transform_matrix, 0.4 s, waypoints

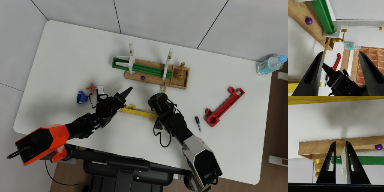R 334 -95 56, 50 10 -86, -2 99 10, 12. L 325 59 152, 84 -45 -31, 21 -25 95, 55. Camera 163 -35 1047, 17 3 -98, 21 -98 1
right matrix: -0.863 -0.023 0.505 0.334 0.031 0.995 0.098 -0.095 -0.504 0.100 -0.858 0.056; gripper: 0.012
left matrix: 0.501 0.211 0.839 0.325 0.858 -0.250 -0.449 0.059 0.115 0.945 -0.306 0.152; gripper: 0.055

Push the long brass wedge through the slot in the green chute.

right matrix: -0.863 -0.026 0.505 0.348 0.026 0.995 0.097 -0.094 -0.505 0.097 -0.858 0.058; gripper: 0.000
left matrix: 0.501 0.210 0.839 0.325 0.857 -0.252 -0.449 0.059 0.117 0.945 -0.306 0.152; gripper: 0.056
